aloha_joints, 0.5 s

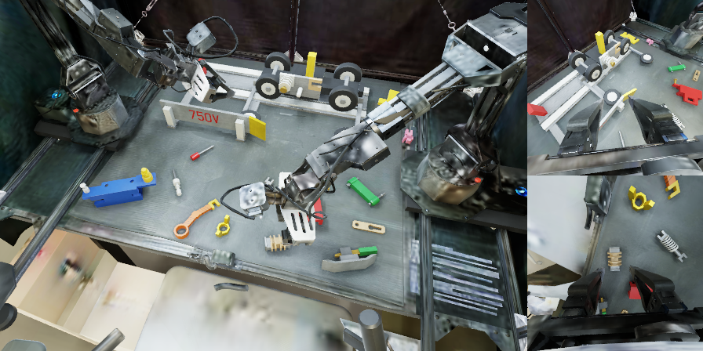R joints 36 11 20 -6 43 19, -241 -117 67, -10 25 -96, 93 36 0, 49. L joints -17 -11 41 68 51 -104, 49 96 181, 57 -59 -57, -72 -70 0, 46. Camera -563 -161 708, 57 15 -81, 25 -97 -1
[-0.289, -0.195, 0.722, 1.185, 0.885, -1.808, 0.77, 0.624, 0.185, 0.347, -0.112, 0.756, 0.338, 0.82]

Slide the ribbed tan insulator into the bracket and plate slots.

[-0.289, -0.195, 0.722, 1.185, 0.885, -1.808, 0.76, 0.627, 0.241, 0.332, -0.113, 0.718, 0.341, 0.82]
